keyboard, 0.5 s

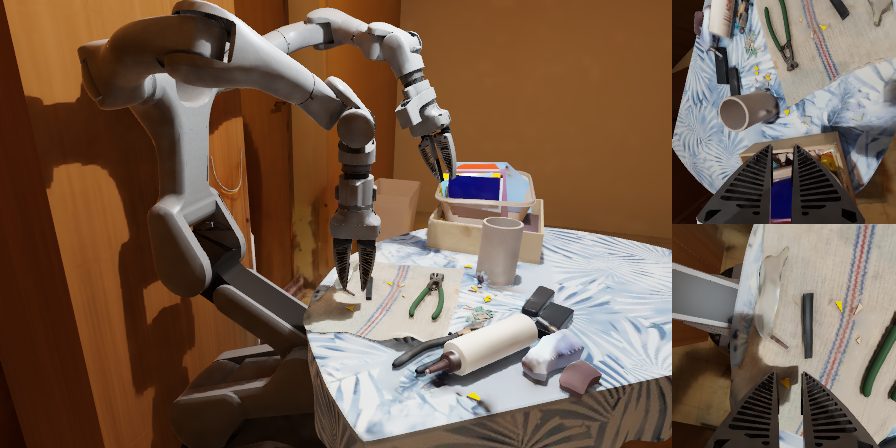R 39 455 872, 0 100 0, 99 0 -12, 30. L 281 278 1128, 37 91 -17, -69 39 61, 27. Camera 510, 0 34 94, 100 0 0

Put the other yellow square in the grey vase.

R> a8 f23 s15 e1 L> x1
